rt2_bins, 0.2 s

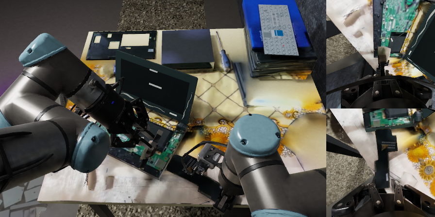R 231 -113 22, 0 0 -100, 83 -56 0, 54. L 323 85 143, -15 -59 -80, 92 -38 10, 19. Camera 1 4 716, 59 7 -81, 4 -100 -6

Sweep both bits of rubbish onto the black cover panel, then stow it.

0 126 129 128 128 128 128 212 128 124 128 128 128 133 255
